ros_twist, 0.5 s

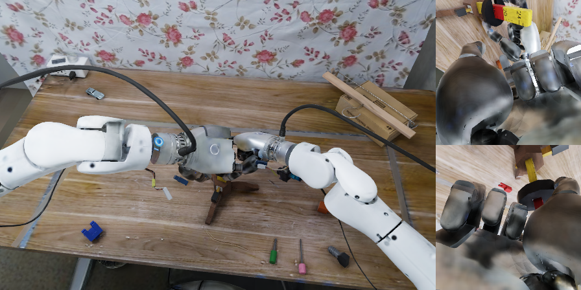R 522 -27 150, -14 69 -71, -98 -20 0, 60, tips 25 -125 249, 24 -200 249, 29 -143 144, 51 -138 138, 63 -148 117. L 432 -10 266, 44 1 -90, 36 -92 17, 32, tips -44 149 230, -42 190 229, -14 157 133, 6 159 130, 23 168 117. Camera 36 -36 891, 60 4 -80, 6 -100 0

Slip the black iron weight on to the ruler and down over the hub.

right_twist: {linear: {x: 0.002, y: 0.002, z: -0.061}, angular: {x: 0.00, y: 0.00, z: 0.00}}
right_gripper: {position: 0.015}
right_thumb: {thumb_x: 0.000, thumb_y: 0.000, thumb_z: 0.000}
right_index: {index_x: 0.000, index_y: 0.000, index_z: 0.000}
right_middle: {middle_x: 0.000, middle_y: 0.000, middle_z: 0.000}
right_ring: {ring_x: 0.000, ring_y: 0.000, ring_z: 0.000}
right_little: {little_x: 0.000, little_y: 0.000, little_z: 0.000}
left_twist: {linear: {x: 0.000, y: 0.000, z: 0.000}, angular: {x: 0.00, y: 0.00, z: 0.00}}
left_gripper: {position: 0.034}
left_thumb: {thumb_x: 0.000, thumb_y: 0.000, thumb_z: 0.000}
left_index: {index_x: 0.000, index_y: 0.000, index_z: 0.000}
left_middle: {middle_x: 0.000, middle_y: 0.000, middle_z: 0.000}
left_ring: {ring_x: 0.000, ring_y: 0.000, ring_z: 0.000}
left_little: {little_x: 0.000, little_y: 0.000, little_z: 0.000}
